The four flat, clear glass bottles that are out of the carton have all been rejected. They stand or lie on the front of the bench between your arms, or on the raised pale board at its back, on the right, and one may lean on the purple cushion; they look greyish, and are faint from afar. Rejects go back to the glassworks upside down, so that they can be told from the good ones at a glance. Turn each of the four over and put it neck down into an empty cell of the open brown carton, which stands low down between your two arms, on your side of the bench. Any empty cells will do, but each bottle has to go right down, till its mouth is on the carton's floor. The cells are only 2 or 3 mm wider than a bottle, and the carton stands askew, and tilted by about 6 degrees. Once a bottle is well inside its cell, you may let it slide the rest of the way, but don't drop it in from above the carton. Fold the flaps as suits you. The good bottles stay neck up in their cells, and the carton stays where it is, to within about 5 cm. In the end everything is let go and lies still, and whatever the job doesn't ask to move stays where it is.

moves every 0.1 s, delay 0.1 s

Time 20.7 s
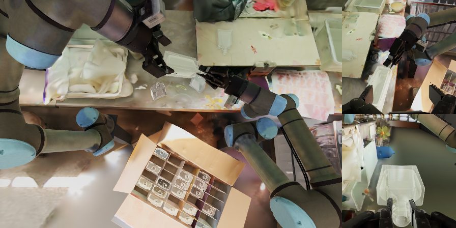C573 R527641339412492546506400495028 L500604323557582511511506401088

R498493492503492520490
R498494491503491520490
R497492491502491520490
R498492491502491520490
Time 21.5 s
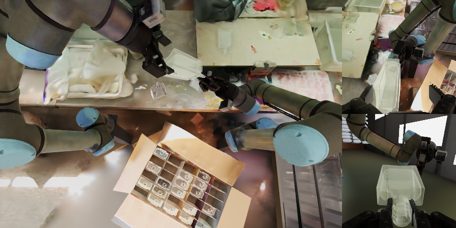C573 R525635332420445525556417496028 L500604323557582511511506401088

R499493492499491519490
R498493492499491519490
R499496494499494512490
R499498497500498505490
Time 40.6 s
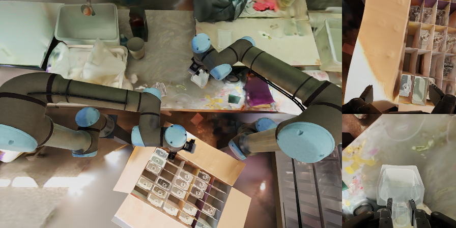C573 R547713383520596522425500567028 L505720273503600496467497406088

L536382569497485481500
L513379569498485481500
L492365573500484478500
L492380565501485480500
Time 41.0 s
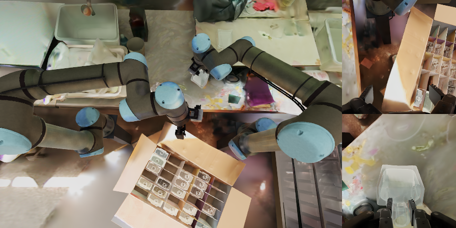C573 R547713383520596522425500567028 L516675298529596495486499401088

L476396551503488483500
L466401542504488485500
L468412536503490486500
L472441520503493490500
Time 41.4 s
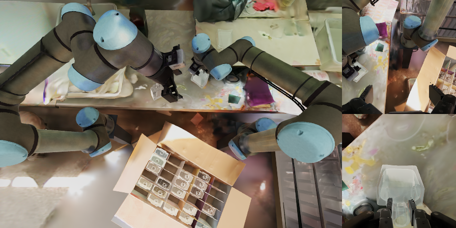C573 R547713383520596522425500567028 L507632319551586506504504400088

L481464512502495494500
L484468510502496495500
L496493502
hold
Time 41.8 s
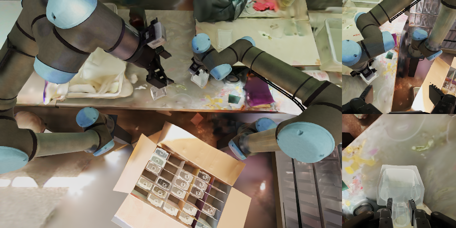C573 R547713383520596522425500567028 L500619323557582511510506401088

hold
hold
R498500499499501501490
R495499495497504501490
R489498490493509502490
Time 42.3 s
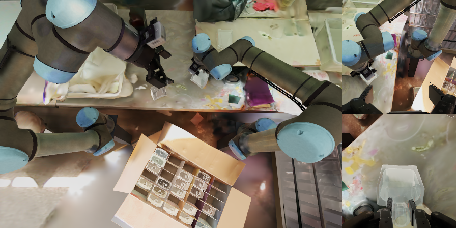C573 R547713383520596521426500567028 L500619323557582511510506401088

R484496484489514501490
R480494479486519501490
R478490473485523500490
R477486469484526498490
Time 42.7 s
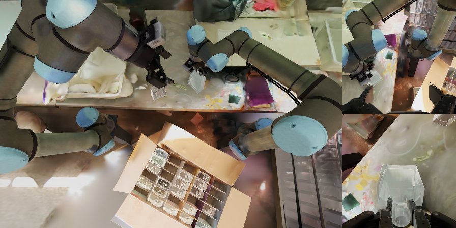C573 R541711377520598504440509579028 L500619323557582511510506401088

R477482465483527496490
R479478464482528493490
R480475463483528492490
R481473465485527490490
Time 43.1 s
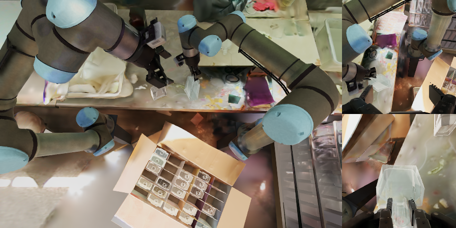C573 R533704364522594475471530591028 L500619323557582511510506401088

R483473467487524489490
R486476473489520489490
R490481479491515491490
R494488487494509494490
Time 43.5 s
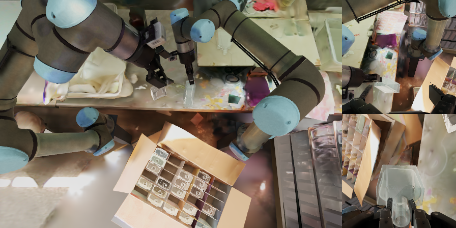C573 R527695353523586454503547588028 L500619323557582511510506401088

R497494494497504498490
R499499498
hold
hold
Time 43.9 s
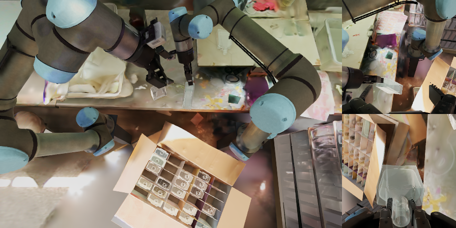C573 R526693351523583449510550586028 L500619323557582511510506401088

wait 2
R500495496494505501490
R500490493487509502490
R499486491483512503490
R499486492483512504490
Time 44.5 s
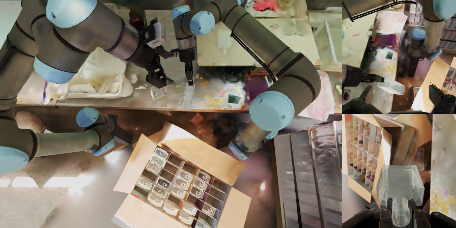C573 R526690349517578440515558580028 L500619323557582511510506401088

R499486491483513505490
R499486492483513505490
R499487491483512506490
R499487492484512506490
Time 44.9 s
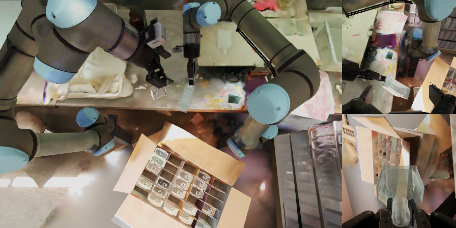C573 R526685346502564423522575563028 L500619323557582511510506401088

R499487492484512508490
R499485492484512508490
R499485491484512509490
R499485491485512509490
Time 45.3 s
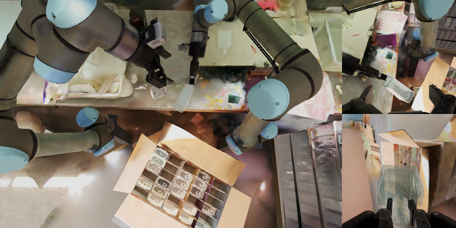C573 R525680343483546413522588543028 L500619323557582511510506401088

R499486492486512510490
R499486492486512510490
R499486492486512511490
R499485492486512511490
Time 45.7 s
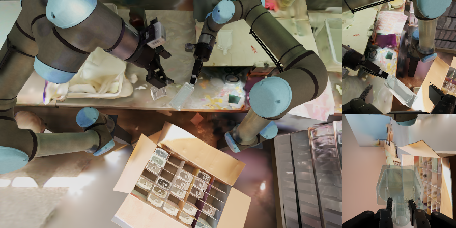C573 R525675339465527410515596523028 L500619323557582511510506401088

R500485493487512512490
R500485493488512512490
R500485492489512513490
R499485492489512513490
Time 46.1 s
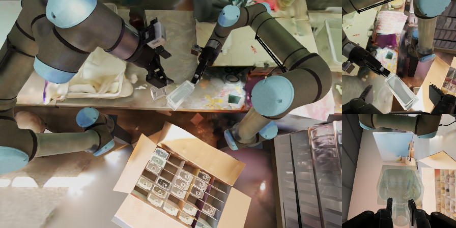C573 R525669337449506414502600506028 L500619323557582511510506401088

R499486493489512514490
R500486493489512514490
R500485493490512515490
R500485493491512515490
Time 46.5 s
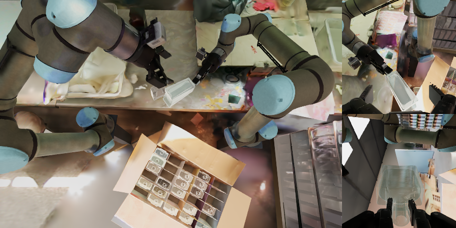C573 R524664334437484424483598493028 L500619323557582511510506401088

R500485493492512516490
R500486494492511516490
R500486494493511516490
R500486494493511516490
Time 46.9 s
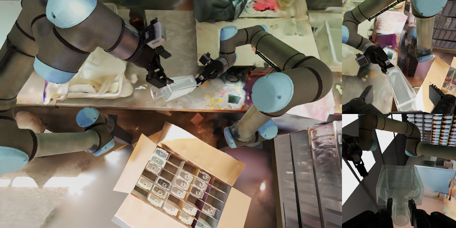C573 R524658331432464436462592488028 L500619323557582511510506401088

R501486493494512517490
R501486493494511517490
R501486493495511517490
R501486493496511517490
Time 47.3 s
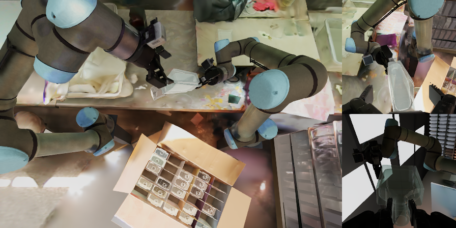C573 R525653329433445450442581489028 L500619323557582511510506401088

R501486493497511517490
R501486493497511517490
R500491495498507511490
R500496498499503505490
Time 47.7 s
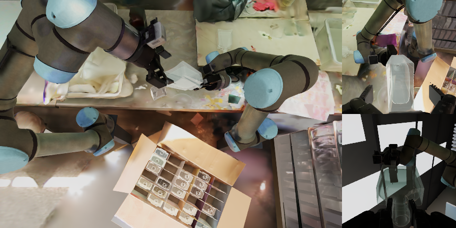C573 R525648326440430460425566495028 L500619323557582511510506401088

hold
hold
L503504500500500500482
L505508501500500500482
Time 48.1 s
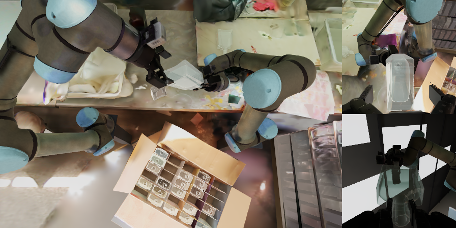C573 R525648326441429461424565496028 L500619323557582511510506401087

L507511501500501500483
L507511502
L509511501
L510511502
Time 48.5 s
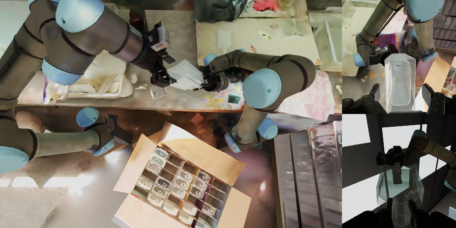C573 R525648326441429461424565496028 L503623324557582510509506401070

L511512501
L510512502
L510512501
L510511501
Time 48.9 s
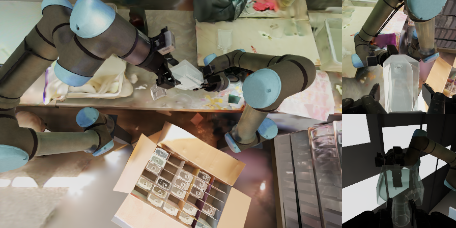C573 R525648326441429461424565496028 L506627324557582510509506401070

L509510501
L508508501
L505506501
L504505500
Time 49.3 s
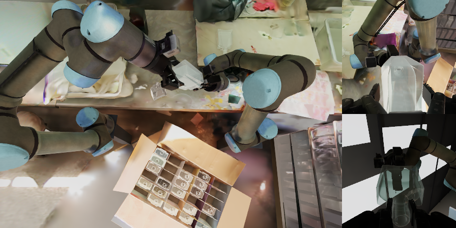C573 R525648326441429461424565496028 L509630325557582510509506401070

L503504500
L503503500
L502501500500500500460
L500500500500500500460
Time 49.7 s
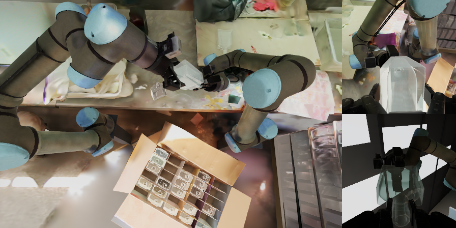C573 R525648326441429461424565496028 L510631325557582510509506401069

L500500500500500500460
R499500500 L500499500500500500460
L500499500500500500460
R499499500 L499499500500500500460
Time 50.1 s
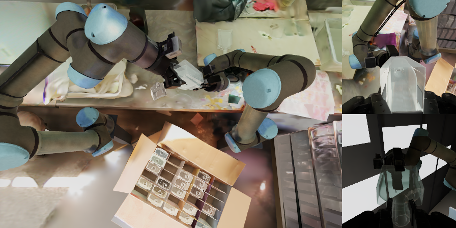C573 R525648326442429461424565496028 L510631325557582510509506401050

L500499500500500500460
L499499500
R499499500500500500540
R499499500500500500540
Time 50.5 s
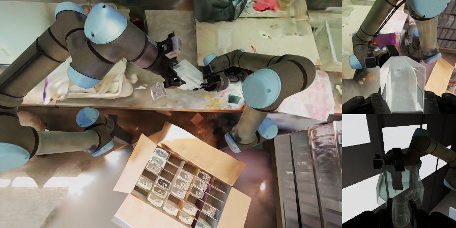C573 R525647326442429462424565496028 L510631325557582510509506401050

R499499500500500500540 L499499499
R500500500500500500540
R500500500500500500539 L498497499
R500500500500500500527 L497495499
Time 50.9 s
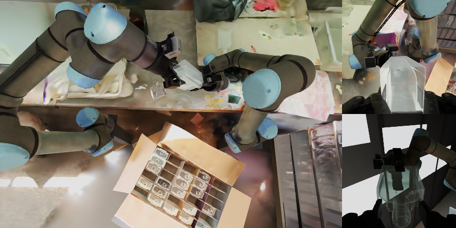C573 R524647326441429462424565496067 L510631325557582510509506401050

R500497504500500500514 L493491499
R501493509 L491489499
R501491513 L490487499
R501491513 L490488498
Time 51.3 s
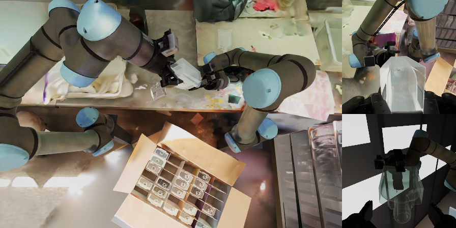C573 R524646328441429461424565496088 L507628324557582510509506401050

R501491513 L490488498
R501491514 L490488498
R501491514 L490488499
R501491513 L490488499
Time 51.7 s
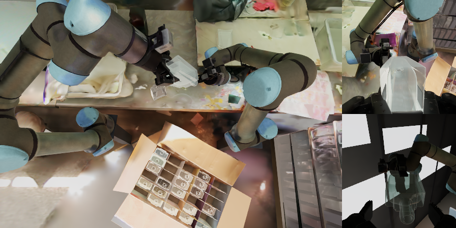C573 R525643332441429461424565496088 L504624324557582510509506401050

R501494509 L493492499
R501498504 L497496499
hold
hold
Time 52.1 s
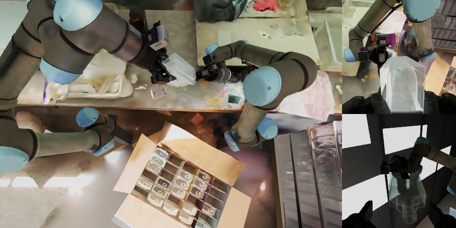C573 R525641335442429461424565496088 L502621323557582510509506401050

hold
L502504497499501501490
L507515489498502503490
L515532476497504506490
L521551462496506510490
L523567447495509514490
L520580433496511517490
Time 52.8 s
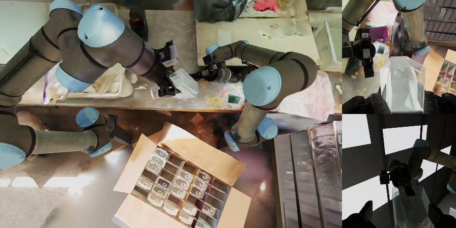C573 R525641335442429461424565496088 L507634313550587504503502400050

L513590419498512519490
L502598409500513520490
L488603402502513521490
L473605401505514521490
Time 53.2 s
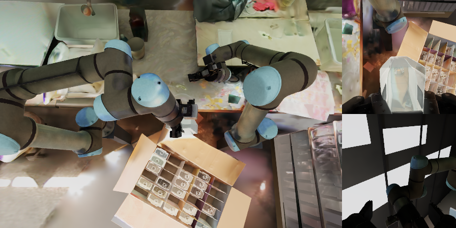C573 R525641335442429462424565496088 L510666284527596496488499401050

L458603404508515520490
L446598412511515518490
L437591423512514516490
L434581437513513513490
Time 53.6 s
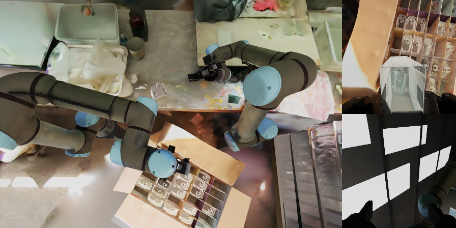C573 R525641335442429462424565496088 L494703250503600504469504405050

L436570451512512510490
L444556465511511508490
L456542477508508505490
L472526487506505503490
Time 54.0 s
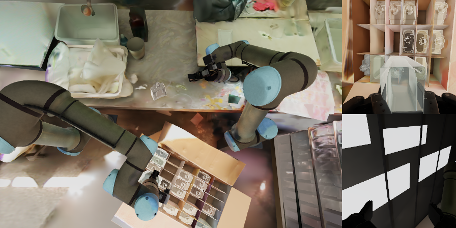C573 R525641335442429462424565496088 L471727232493598519454513412050

L487512495503502501490
L497504499
hold
hold
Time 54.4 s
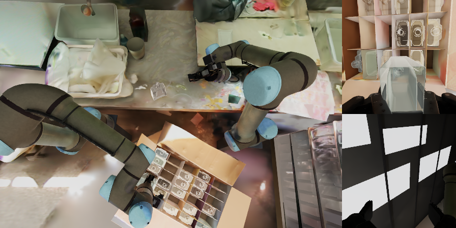C573 R525641335442429461424565496088 L466731230492597523451516414050

hold
R500500499501499501500
R500502497505497503500
R501505492511494507500
R502511488517490511500
R503518486521486514500
R503527486525483517500
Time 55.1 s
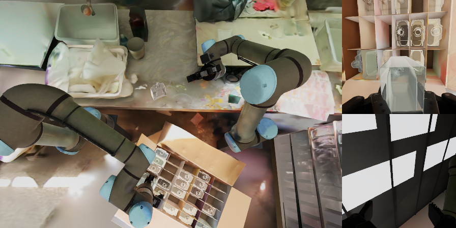C573 R526644332453431446418557498088 L466732230492597523451516414050

R502538488529480519500
R500550492532478520500
R496561499534476519500
R490568508535476519500
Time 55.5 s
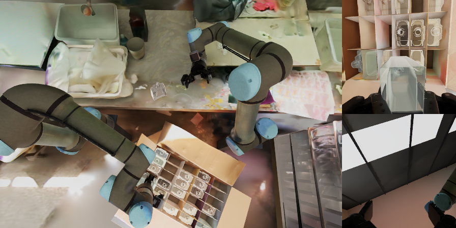C573 R526659328485450415408538494088 L466732230492597523451516414050

R483573516536476519500
R476574524535478519500
R469572529534479517500
R464564533532482516500
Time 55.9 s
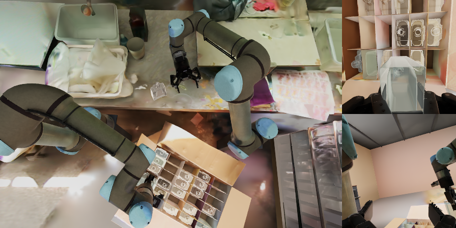C573 R520685335520494402405521479088 L466732230492597523451516414050

R462555533529485514500
R464543529523488512500
R470531523517491508500
R481518514511495505500
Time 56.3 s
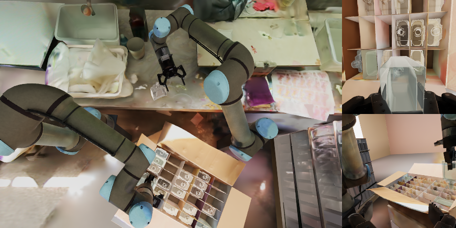C573 R507704347535532412406515468088 L466732230492597523451516414050

R492508506505498502500
R498502500
hold
hold
